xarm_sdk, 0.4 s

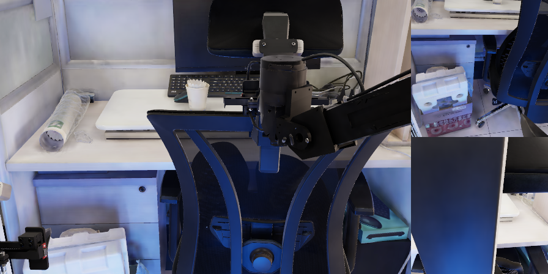R 438 -125 301, 100 -6 -2, -6 -100 2, 37. L 237 277 129, 96 -16 -22, -14 -99 10, 88. Camera -321 -18 510, 93 2 -37, 2 -100 0
right.set_servo_cartesian([438.2, -124.5, 300.8, 127.1, -88.5, 49.4])
right.set_gripper_position(362)
left.set_servo_cartesian([237.4, 277.0, 128.9, 156.1, -76.1, 15.4])
left.set_gripper_position(849)

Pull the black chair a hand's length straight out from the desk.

right.set_servo_cartesian([397.0, -116.0, 301.6, 141.6, -88.7, 34.7])
right.set_gripper_position(0)
